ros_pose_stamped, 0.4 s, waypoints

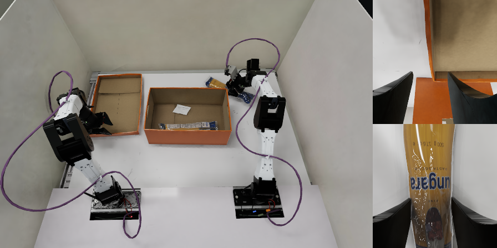R 591 -264 24, 44 54 -71, 83 -55 10, 52. L 315 375 77, 0 -15 -99, 100 4 0, 50. Camera -165 4 933, 51 -1 -86, -2 -100 0
right_pose: {position: {x: 0.5913, y: -0.2640, z: 0.0240}, orientation: {x: -0.806, y: -0.454, z: -0.353, w: 0.139}}
right_gripper: {position: 0.0524}
left_pose: {position: {x: 0.3148, y: 0.3753, z: 0.0768}, orientation: {x: 0.691, y: 0.719, z: -0.052, w: 0.051}}
left_gripper: {position: 0.0499}

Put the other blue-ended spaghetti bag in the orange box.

right_pose: {position: {x: 0.6000, y: -0.2584, z: 0.0424}, orientation: {x: -0.792, y: -0.462, z: -0.376, w: 0.136}}
right_gripper: {position: 0.0123}
left_pose: {position: {x: 0.3148, y: 0.3752, z: 0.0770}, orientation: {x: 0.695, y: 0.715, z: -0.055, w: 0.051}}
